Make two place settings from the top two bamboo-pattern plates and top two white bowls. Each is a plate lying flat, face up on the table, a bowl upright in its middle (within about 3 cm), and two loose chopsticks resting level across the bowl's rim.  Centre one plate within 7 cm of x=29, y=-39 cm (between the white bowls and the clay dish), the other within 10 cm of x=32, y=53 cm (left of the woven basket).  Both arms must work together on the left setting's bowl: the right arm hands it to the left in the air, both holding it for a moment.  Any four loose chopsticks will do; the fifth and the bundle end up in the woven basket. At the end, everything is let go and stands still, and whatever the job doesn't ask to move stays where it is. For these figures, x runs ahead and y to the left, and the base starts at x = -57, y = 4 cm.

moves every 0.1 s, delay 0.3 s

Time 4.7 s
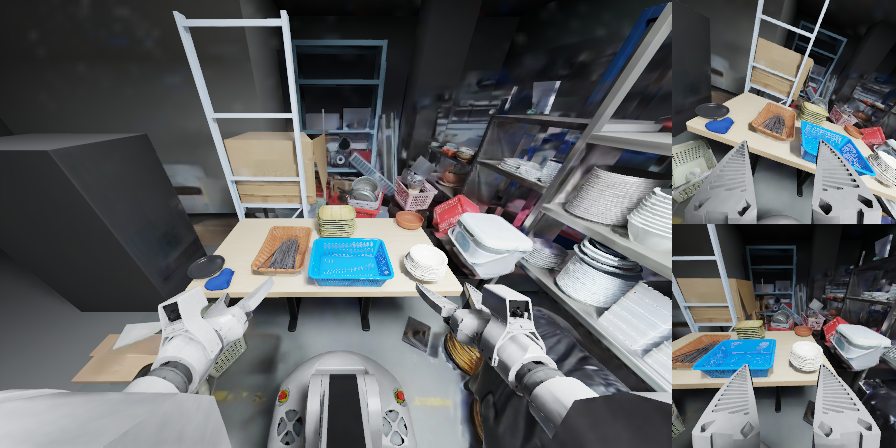C533 R574608339502537593600501498119e551564177 L444610340500539592594468513119e459564177 E500533

B521490500
B521490500
B520490500
B520490500
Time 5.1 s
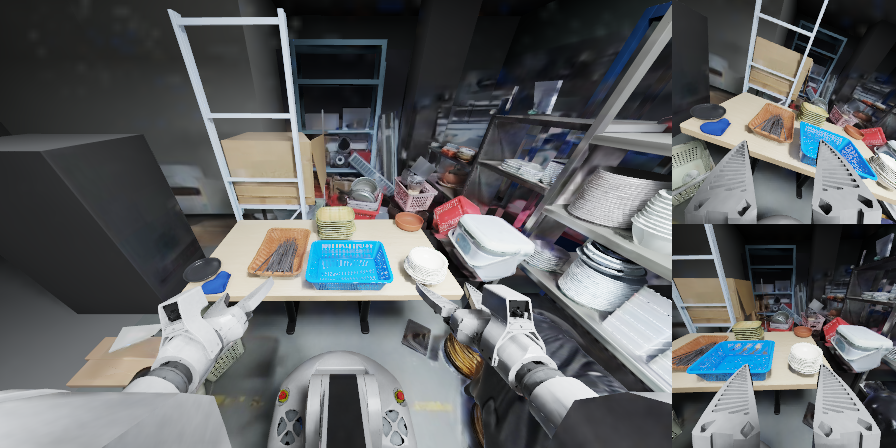C534 R575607336500537593600501499119e554563174 L445609335499539592594468515119e463564173 E500533

B520490500
B520490500
B521491501
B521491501
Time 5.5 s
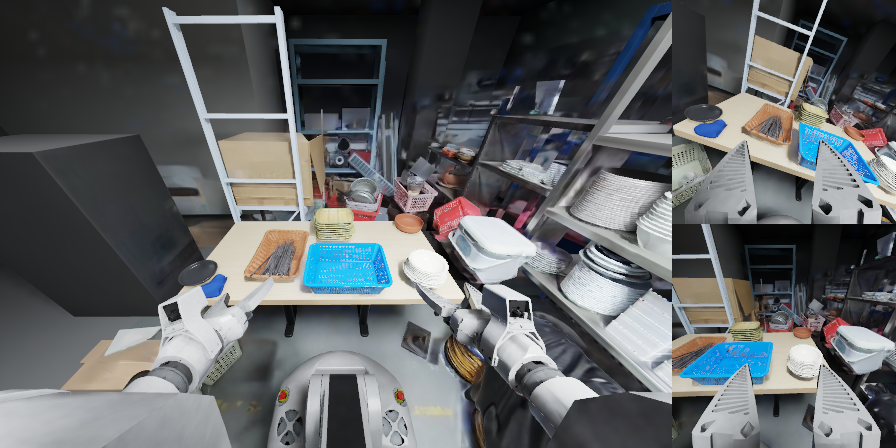C533 R573608338500537593600501500119e553564176 L443610336498539592594468515119e462564174 E500533

B521491500
B521490500
B520490500
B520490500
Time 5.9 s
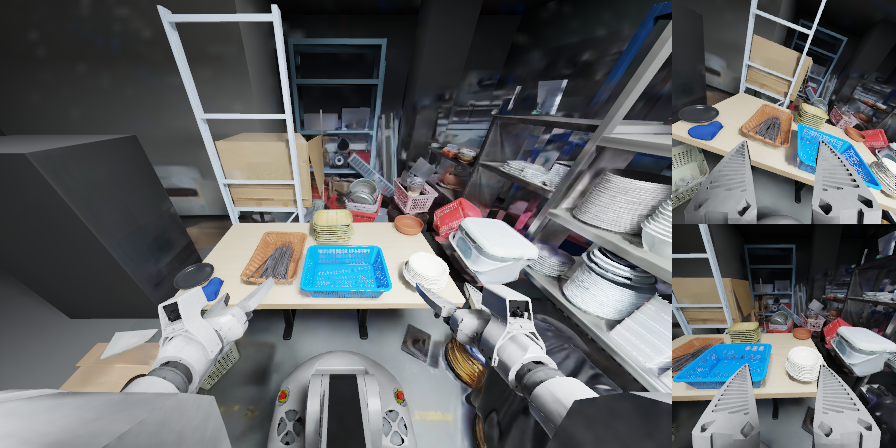C534 R572606333502537593600501498119e549563171 L442608334500539592594468513119e458563171 E500533

B520490500
B520490500
B520490500
B521490500
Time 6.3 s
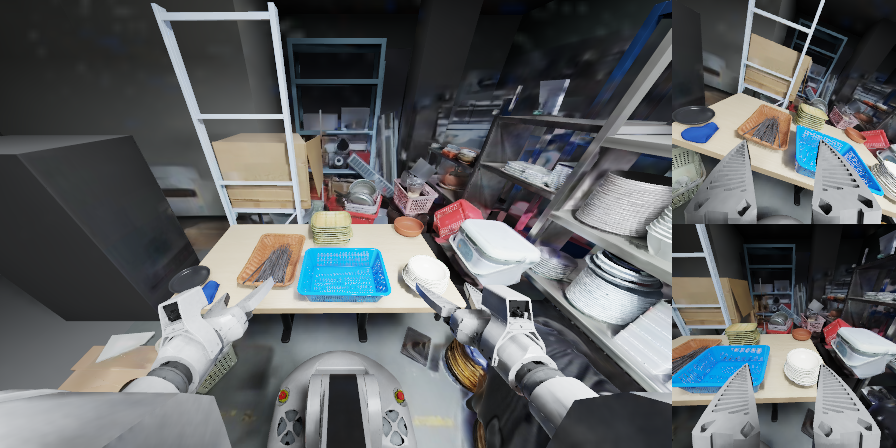C533 R573604333501537593600501499119e552561171 L443606332499539592594468514119e461561170 E500533

B521490500
B521490500
B521490500
B520490501
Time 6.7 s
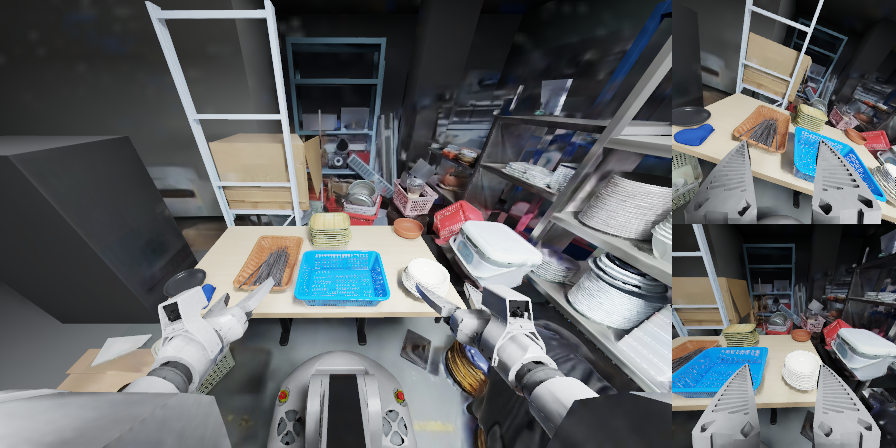C533 R571605335501537593600501499119e549561173 L441607335500539592594468514119e458561173 E500533

B520491501
B520491500
B520491500
B520490500
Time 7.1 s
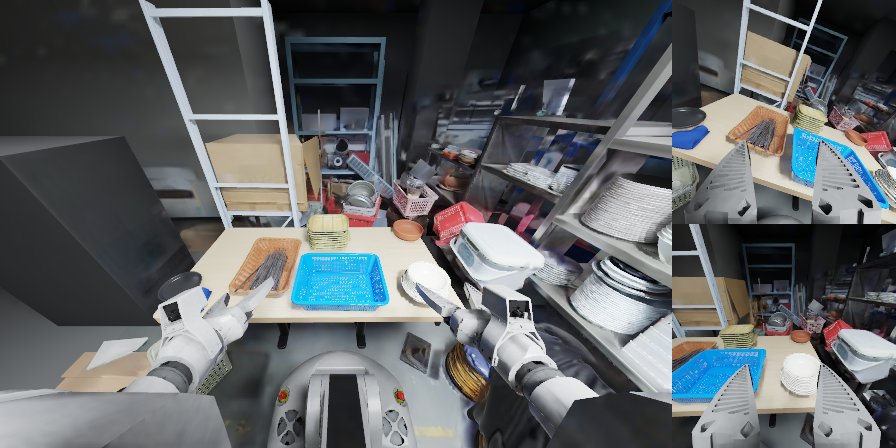C534 R570605334502537593600501498119e547562173 L440607335500539592594468513119e455562173 E500533

B521490500
B521490500
B521490500
B521490500
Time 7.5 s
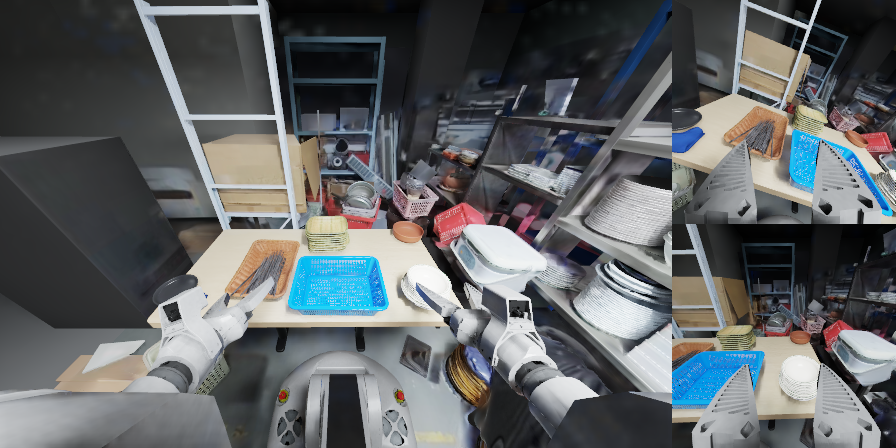C534 R574606336501537593600501499119e553562174 L444608335499539592594468514119e462562173 E500533

B520490500
B520490500
B520490501
B520490501
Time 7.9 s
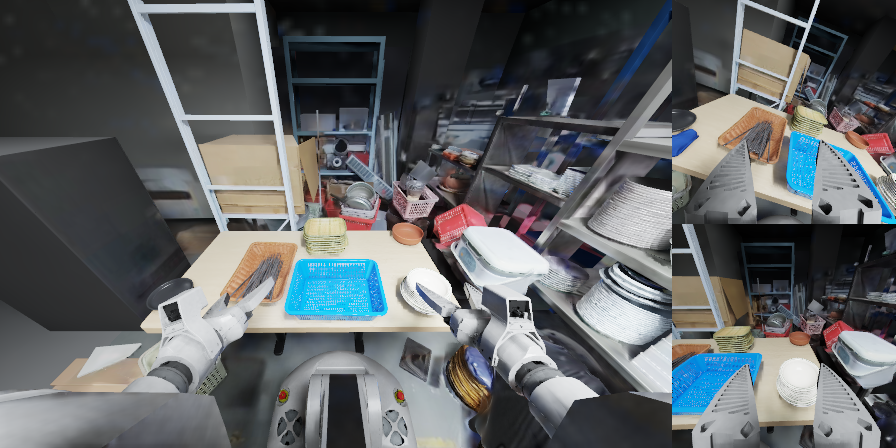C532 R573604336500537593600501500119e553560174 L443606335499539592594468515119e462561173 E500533

B521490500
B521490500
B521491500
B521491500
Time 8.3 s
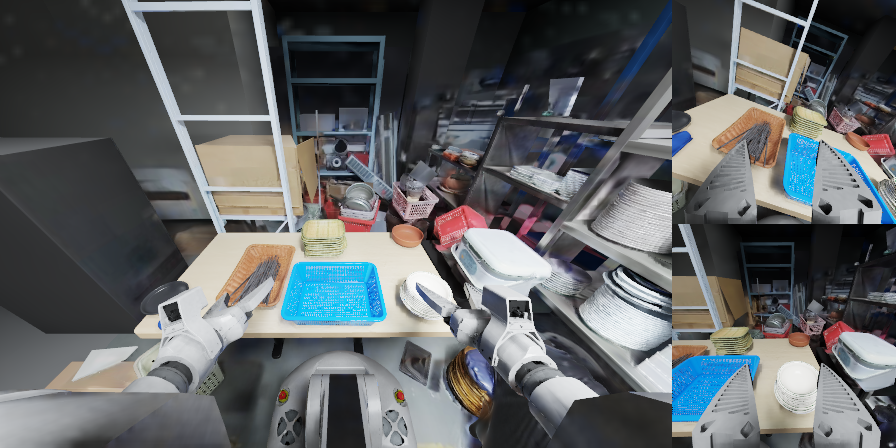C533 R570606333501537593600501498119e548563172 L440608333500539592594468514119e456563171 E500533

B520491500
B520490500
B520490500
B520490500
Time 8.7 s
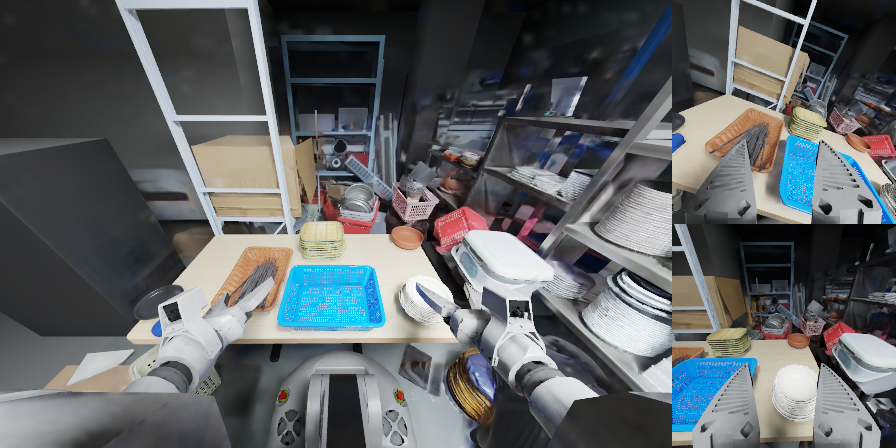C533 R571604335501537593600501499119e550561173 L441606334499539592594468514119e458561172 E500533

B521490501
B521490500
B521490500
B521490500
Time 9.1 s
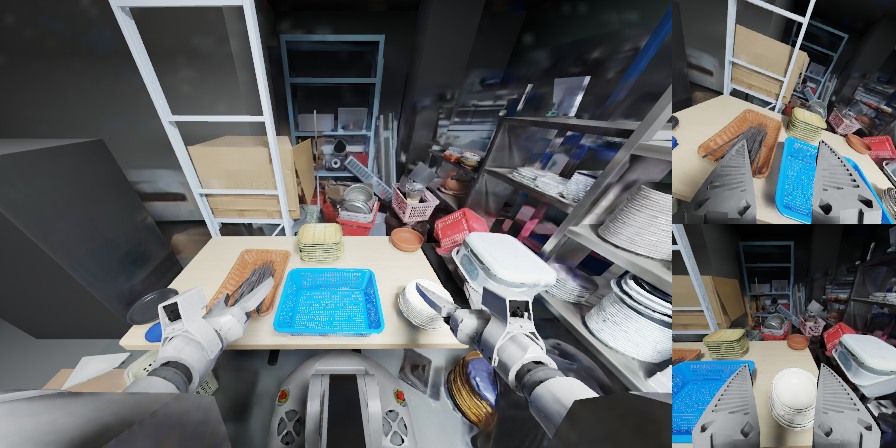C533 R571605334501537593600501499119e550562172 L441607333499539592594468514119e458562172 E500533

B520490500
B520490500
B520490500
B520490500
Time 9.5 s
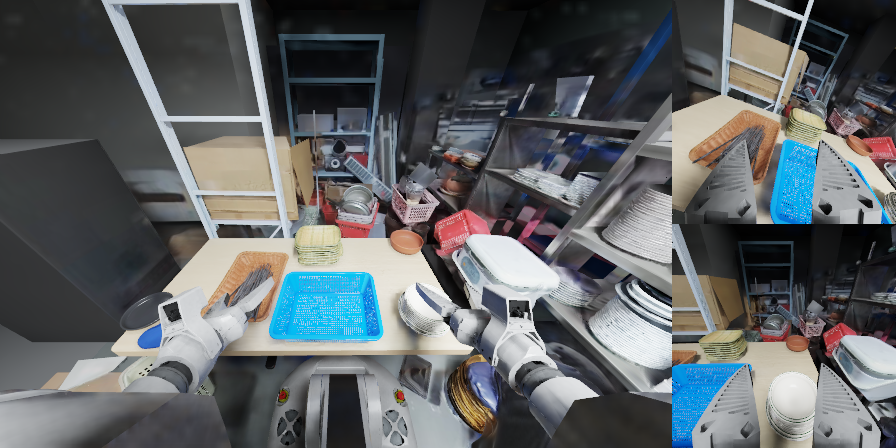C533 R572605336501537593600501499119e552561174 L443607335499539592594468514119e460562173 E500533

B521491501
B521491501
B521491500
B520490500
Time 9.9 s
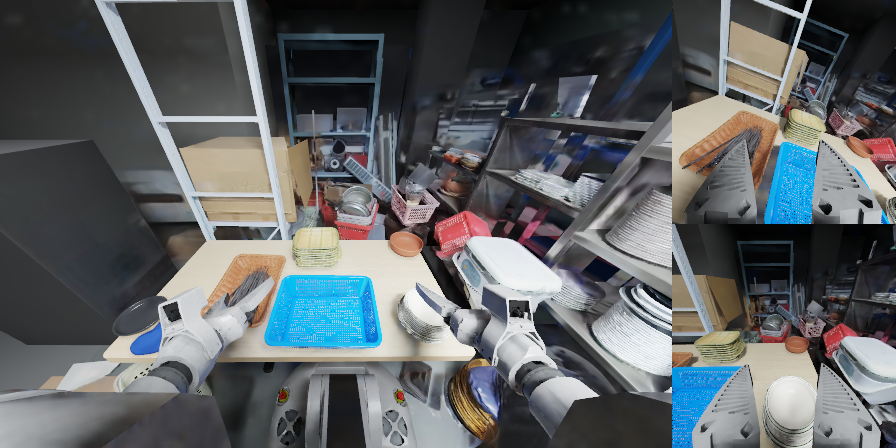C533 R571605334501537593600501499119e551562172 L442607333499539592594468514119e459562171 E500533

B520490500
B520490500
B520490500
B516492500
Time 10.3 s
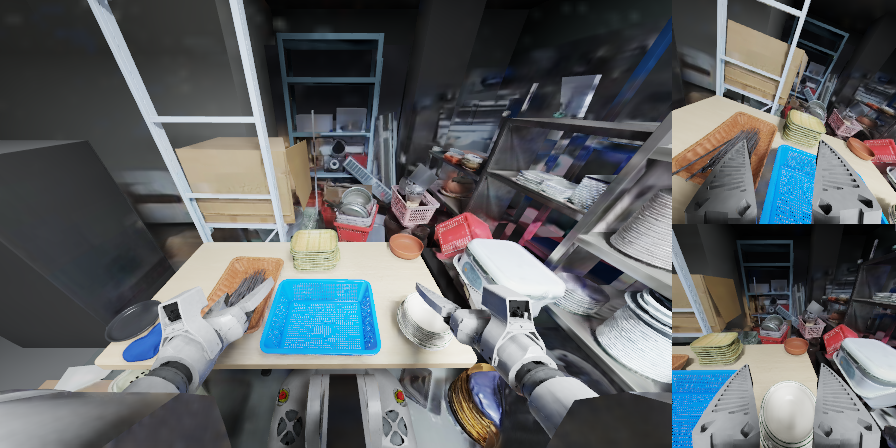C533 R571605336501537593600501499119e550561174 L441607335499539592594468515119e458561173 E500533

B511494500
B507496500
B504497500
hold
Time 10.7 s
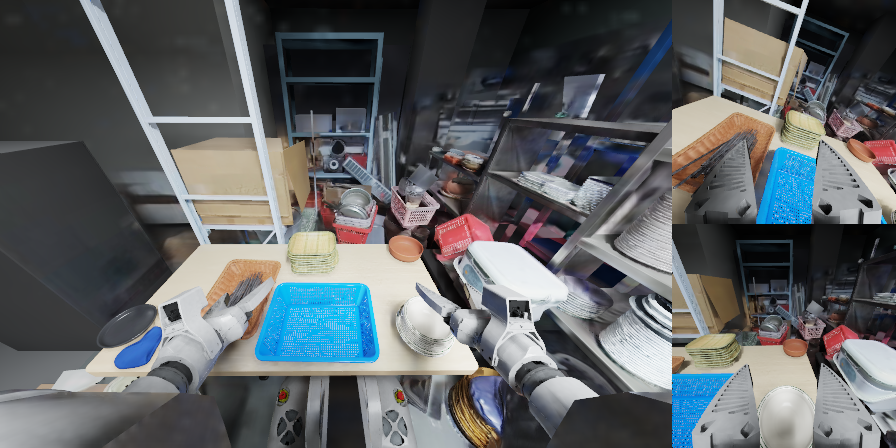C533 R571605336501537593600501498119e549562174 L441607336500539592594468514119e457562174 E500533

hold
hold
R500500500500507519460 L500500500500500500460
R500500500500515537460 L500500500500500500460
R504499501500519543460e457506520 L500500500500500500460e480497496
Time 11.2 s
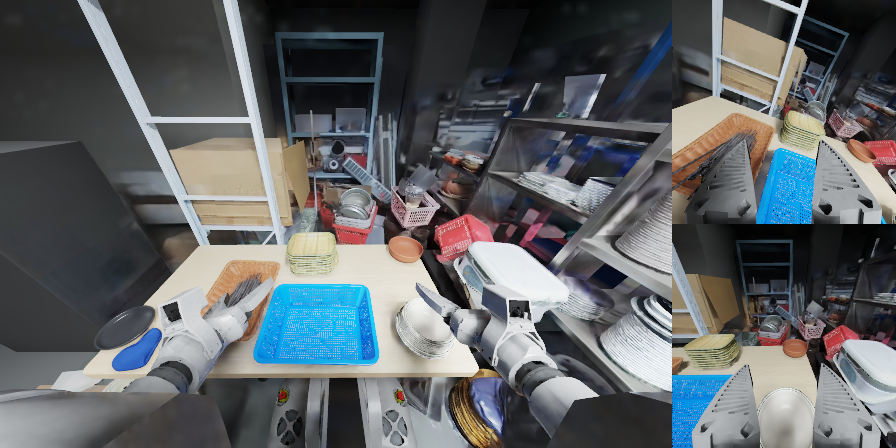C533 R572605335501537593600501499119e548562174 L442607335500539592594468514119e458562173 E500533

R505498501500519544460e464507522 L500500500500500500460e474496495
R504500500500511525460 L501501499500501501460
R503500500500503506475 L500501499500500500478
R501500500500500500491 L499500500500500500493
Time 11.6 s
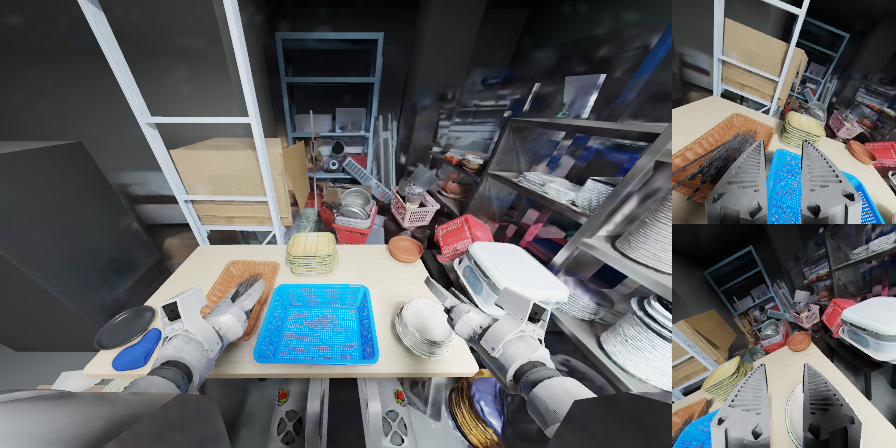C533 R570605335500537593589542483066e537563179 L441607335499539592593467514065e456562173 E500533

hold
hold
hold
hold
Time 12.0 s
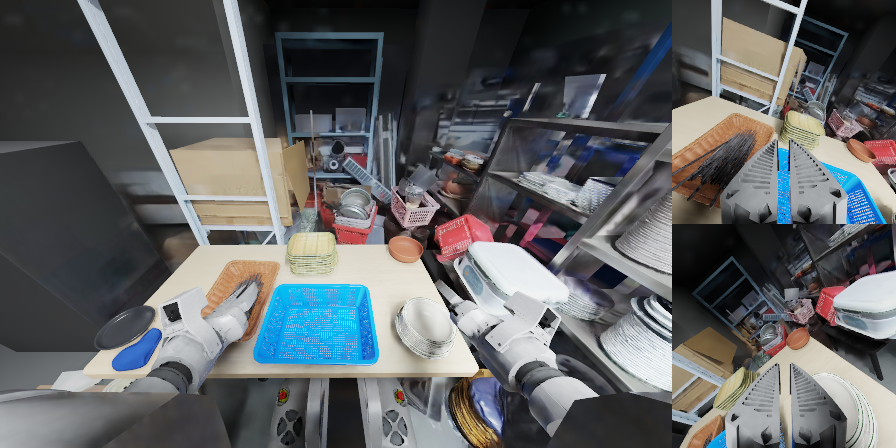C533 R572605335501537593576560475018e532565182 L442607335500539592594468513018e453561172 E500533

hold
hold
hold
R499498503501501501500e500501501
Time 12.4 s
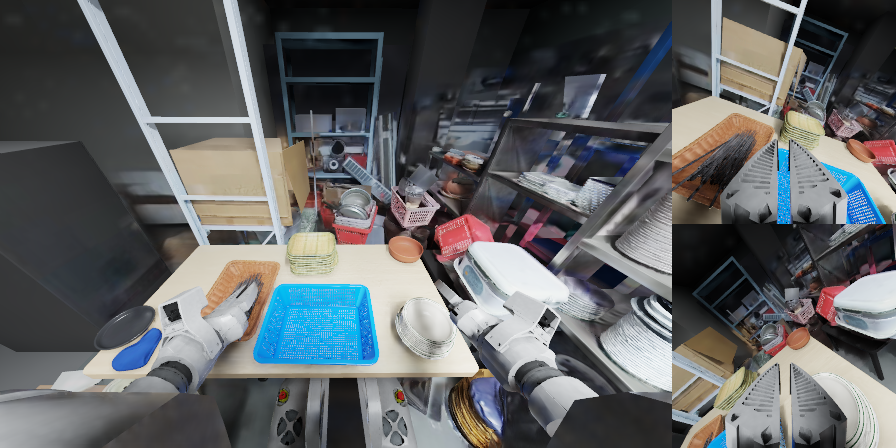C533 R572605335501537593576560475018e532565182 L442607335500539592594468513018e452561172 E500533

R496493513504502504500e501507504
R492485527508503509500e503517510
R488478539512505514500e505525516
R483473548514506518500e506530521
R477472553513505521500e508535527
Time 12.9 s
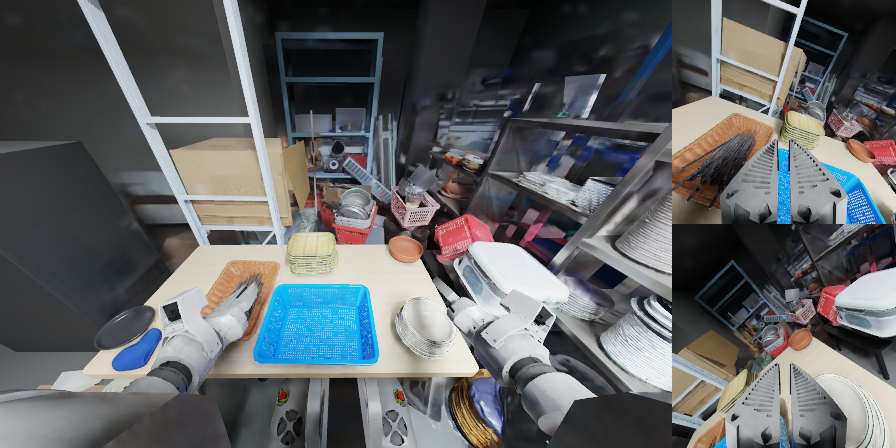C533 R570604339501534594573564476018e532567184 L442607335500539592594468513018e452561172 E500533

R469474557512504524500e510539534
R459478560510502527500e511540540
R449485559505500527500e513539546
R436493558501497526500e514538552
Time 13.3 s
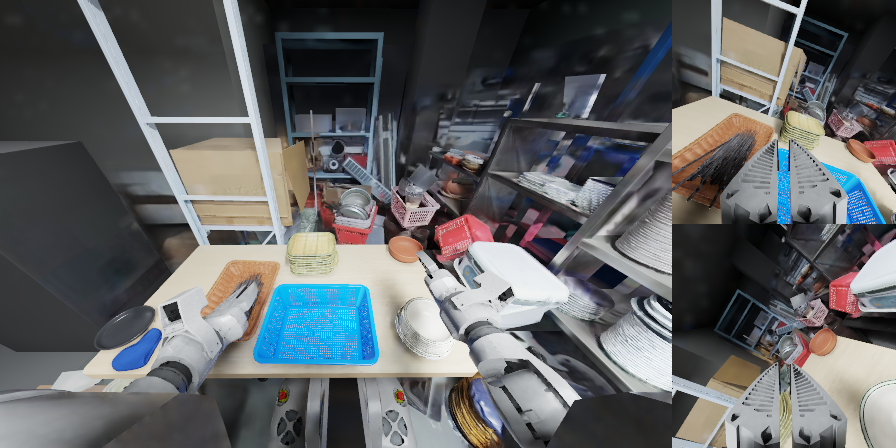C533 R561595358500518598550585484018e535579193 L442607335500539592594468513018e452561172 E500533

R425501553497493524500e516534556
R417512546492491520500e517530559
R413522537488489515500e517524561
R416531528485489510500e517519561
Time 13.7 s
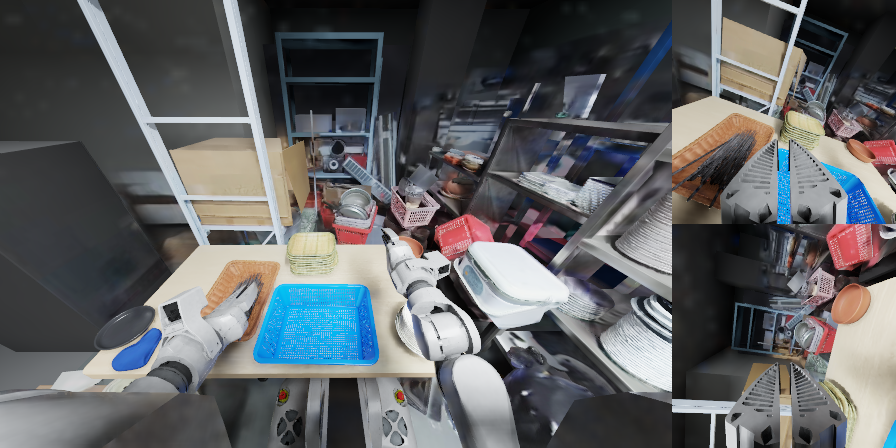C533 R536592380491513599513598488018e540593211 L442607335500539592594468513018e452561172 E500533

R425538518484490505500e517513559
R440543511484491501500e517508555
R456546505484492498500e516504551
R472544502485495496500e514501544
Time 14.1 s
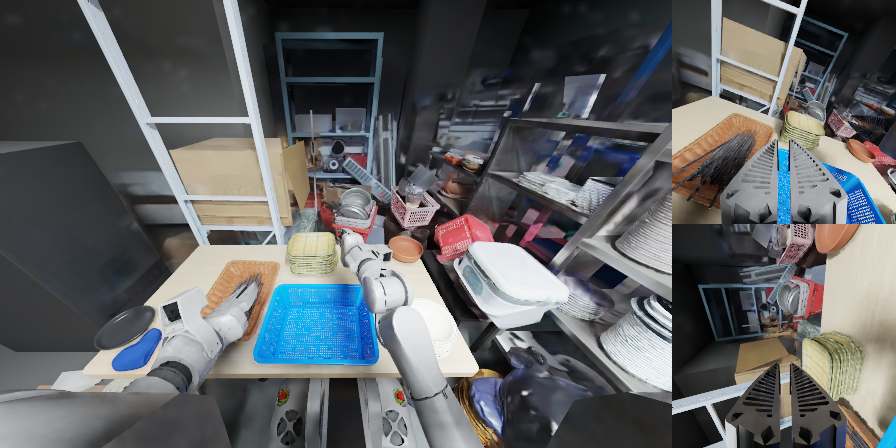C533 R504602391474526593495596472018e545602231 L442607335500539592594468513018e452561172 E500533

R484538501488497495500e512499536
R494528501491498495500e509498527
R499517501495499497500e506499516
R500507501e503499507
